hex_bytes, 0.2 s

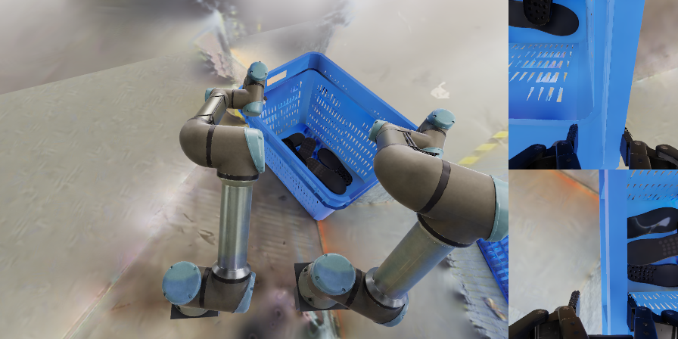R 586 993 614, -3 100 4, -56 -5 83, 49. L -49 982 985, -20 90 40, -83 7 -56, 45. Camera 1458, -1 85 52, 100 1 0

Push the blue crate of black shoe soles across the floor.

80D7DD7F77FC8057DB74C8097C78007E881A7EB7CA
